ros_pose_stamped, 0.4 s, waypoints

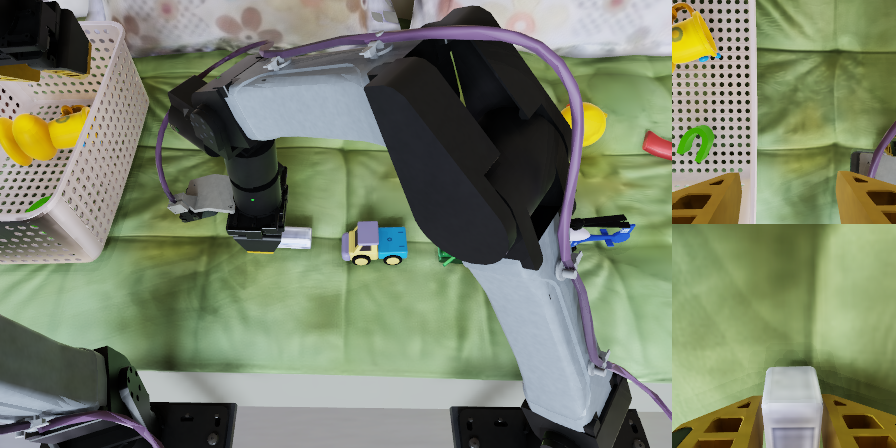R 259 112 23, 1 6 -100, 100 -1 1, 23. L 309 300 257, 41 -5 -91, 2 -100 7, 41. Camera -76 1 547, 56 2 -83, 2 -100 -1
right_pose: {position: {x: 0.2588, y: 0.1116, z: 0.0231}, orientation: {x: -0.710, y: -0.703, z: -0.024, w: 0.017}}
right_gripper: {position: 0.0229}
left_pose: {position: {x: 0.3094, y: 0.3001, z: 0.2571}, orientation: {x: 0.978, y: 0.017, z: 0.208, w: 0.030}}
left_gripper: {position: 0.0415}

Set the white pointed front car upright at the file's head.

right_pose: {position: {x: 0.2580, y: 0.1120, z: 0.0149}, orientation: {x: -0.708, y: -0.706, z: -0.023, w: 0.021}}
right_gripper: {position: 0.0190}
left_pose: {position: {x: 0.3094, y: 0.3001, z: 0.2571}, orientation: {x: 0.978, y: 0.017, z: 0.207, w: 0.030}}
left_gripper: {position: 0.0421}
